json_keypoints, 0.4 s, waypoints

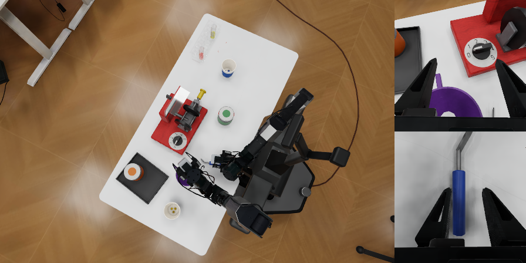R 247 154 35, 57 18 -80, 34 -94 4, 36. L 392 239 180, 81 -33 -48, -35 -93 5, 70. Camera 254 331 1357, 11 -20 -97, -89 -46 -1
{"right": {"points": [177.7, 132.3, 131.2, 237.2, 179.6, 34.3, 256.1, 127.4, 36.4]}, "left": {"points": [294.6, 278.4, 237.8, 376.2, 196.6, 182.5, 408.1, 280.5, 178.3]}}

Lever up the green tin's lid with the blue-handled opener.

{"right": {"points": [167.6, 30.7, 169.4, 224.9, 91.1, 75.1, 250.8, 20.1, 75.6]}, "left": {"points": [202.7, 188.0, 234.0, 294.6, 141.3, 161.7, 297.6, 217.4, 156.8]}}
